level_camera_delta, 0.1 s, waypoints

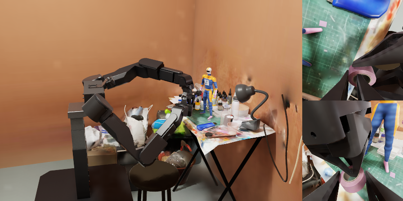R 230 688 1750, 45 21 87, 89 0 -46, 43. L 242 687 1766, 17 97 -20, -74 0 -67, 13. Base. Camera 771, 0 34 94, 100 0 0

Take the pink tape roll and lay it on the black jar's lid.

R500500500501500500490 L500500499500500500487 B499500500
